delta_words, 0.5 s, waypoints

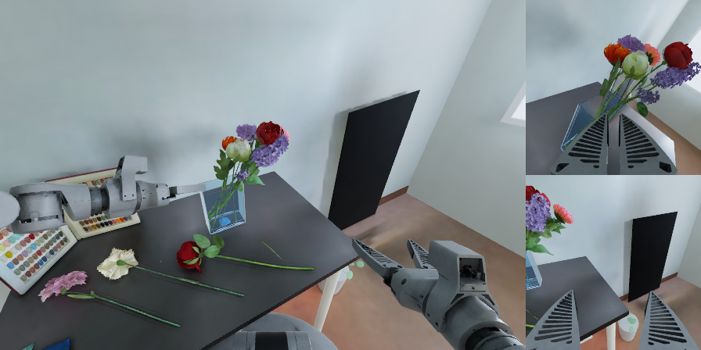R 281 405 332, 1 36 93, 100 2 -1, 119. L -194 380 520, 63 38 68, 77 -45 -45, 18. Base. Camera 602, 0 54 84, 100 0 0

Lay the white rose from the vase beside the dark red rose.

R right 0 L right 25 up 27 away 38 tipaway 9 cw 10 tipleft 7 open 2 B500500500
